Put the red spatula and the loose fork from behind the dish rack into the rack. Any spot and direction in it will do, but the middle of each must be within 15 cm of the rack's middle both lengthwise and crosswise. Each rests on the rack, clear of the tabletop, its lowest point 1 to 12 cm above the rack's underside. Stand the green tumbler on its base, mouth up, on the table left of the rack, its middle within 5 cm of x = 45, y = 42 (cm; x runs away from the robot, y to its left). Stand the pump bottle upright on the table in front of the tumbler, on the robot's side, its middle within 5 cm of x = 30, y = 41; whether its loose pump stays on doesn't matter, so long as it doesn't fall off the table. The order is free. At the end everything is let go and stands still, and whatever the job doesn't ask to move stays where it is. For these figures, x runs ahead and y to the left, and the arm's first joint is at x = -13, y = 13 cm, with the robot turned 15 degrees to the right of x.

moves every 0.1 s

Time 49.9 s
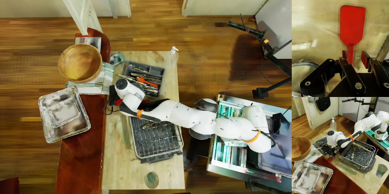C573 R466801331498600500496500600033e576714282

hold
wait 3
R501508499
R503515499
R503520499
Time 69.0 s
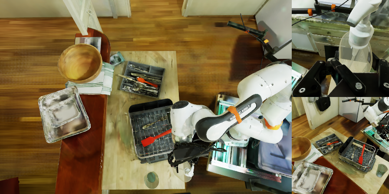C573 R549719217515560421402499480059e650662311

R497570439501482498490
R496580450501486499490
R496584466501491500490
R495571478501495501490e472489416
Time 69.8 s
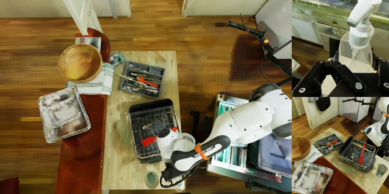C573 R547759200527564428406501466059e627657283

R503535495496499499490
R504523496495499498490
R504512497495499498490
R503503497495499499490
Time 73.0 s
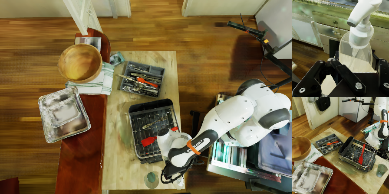C573 R549770199528559424406501465059e619662291

R496511499
R496509499
R496509499
R497507499
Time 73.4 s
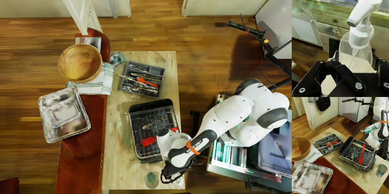C573 R549772199528560425406500465059e618663291

R497504499
R497503500
R498503501
R498503501
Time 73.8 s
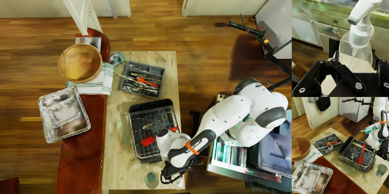C573 R549772199529559425407500465059e617664292

R498503502
R498503502
R498503502502501500526
R498503502502501500526
R498503502502501500526
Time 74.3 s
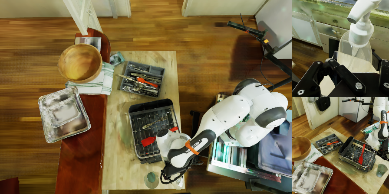C573 R548773199528560425406500465070e617664292

R499501501502501500519
R500500501501501499510
hold
R497492509
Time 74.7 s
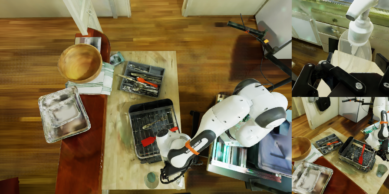C573 R548773199528560425406500465084e617664292

R494485518
R490475530
R488467538
R488459540
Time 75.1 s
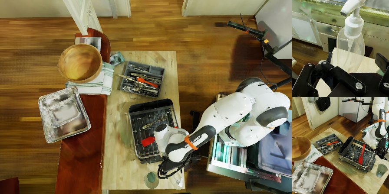C573 R544768206527559424406501467084e619663293

R490455537
R494448530
R497443524502498501500e532481473
R499448516503499500500e528483471
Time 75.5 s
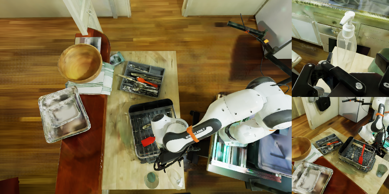C573 R541754216527559424406500466084e626659290

R501456511
R503472505
R504485501
R505492499
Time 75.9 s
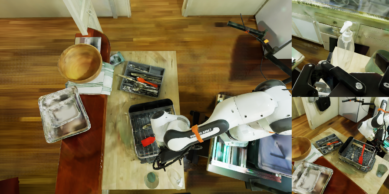C573 R540747218527561426406500465084e630657286

R505494498
R504494498
R504494498
R503495499
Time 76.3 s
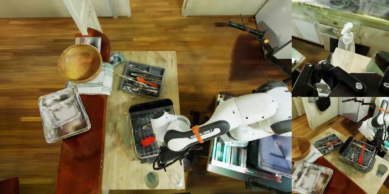C573 R541746218528561425406501466084e631656285

R502497499
hold
hold
hold
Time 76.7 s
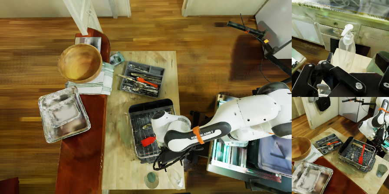C573 R541745218528561426406502466084e631656283

hold
hold
hold
hold
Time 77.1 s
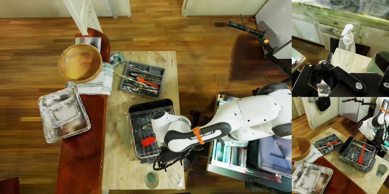C573 R541745218528561426406501466084e631656283

hold
hold
hold
hold
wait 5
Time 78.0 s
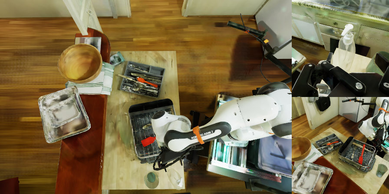C573 R541745218528561426406501466084e631656283

hold
hold
hold
hold
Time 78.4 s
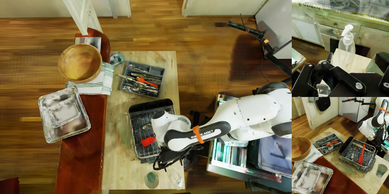C573 R541745218528560425406501466084e631656283

done
